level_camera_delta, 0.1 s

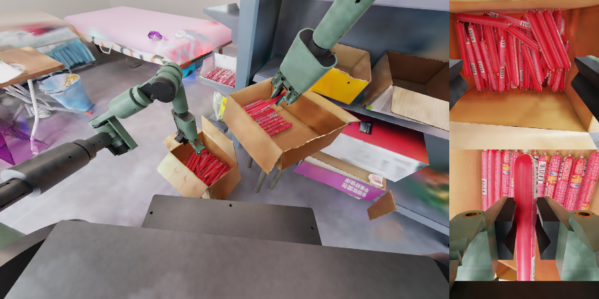R 172 287 435, -6 89 45, 53 41 -74, 14. L -145 530 419, -1 100 0, -74 -1 68, 75. Base. Head 5 52. Camera 876, 0 79 62, 100 0 0

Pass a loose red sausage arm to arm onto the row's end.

R533521482499507496486 L500500500500500500501 B500500500 E499499
